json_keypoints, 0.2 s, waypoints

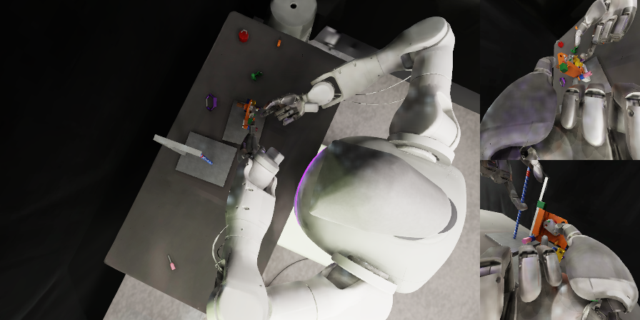R 381 -168 167, 60 70 39, 1 -49 87, 26, tips -52 -69 199, -49 -102 198, -29 -70 100, -9 -76 95, 8 -85 85. L 385 -76 230, 15 -94 -32, -6 31 -95, 58, tips -53 63 197, -51 132 197, -23 78 97, -4 79 90, 17 85 83. Camera 347 107 1089, 4 -9 -100, -90 -44 0
{"right": {"points": [309.4, -251.9, 119.7, 381.2, -156.8, 146.6, 381.4, -179.5, 186.7], "thumb": [-52.2, -69.0, 199.1], "index": [-48.7, -101.7, 198.1], "middle": [-29.2, -70.3, 100.1], "ring": [-9.1, -75.6, 95.2], "little": [8.5, -85.0, 84.8]}, "left": {"points": [366.6, 36.5, 268.3, 382.2, -63.6, 193.0, 387.0, -88.1, 267.2], "thumb": [-53.0, 63.4, 197.4], "index": [-51.1, 131.9, 197.3], "middle": [-23.4, 77.7, 97.2], "ring": [-3.7, 78.7, 90.5], "little": [16.5, 85.2, 83.2]}}

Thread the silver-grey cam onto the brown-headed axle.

{"right": {"points": [308.0, -256.9, 124.6, 376.7, -149.6, 133.0, 374.6, -189.5, 210.2], "thumb": [-57.4, -58.1, 201.9], "index": [-54.1, -113.5, 201.5]}, "left": {"points": [366.6, 36.4, 268.4, 382.0, -63.3, 192.1, 387.1, -88.4, 268.1], "thumb": [-53.0, 63.7, 197.3], "index": [-50.8, 131.3, 197.2], "middle": [-23.5, 77.7, 97.1]}}
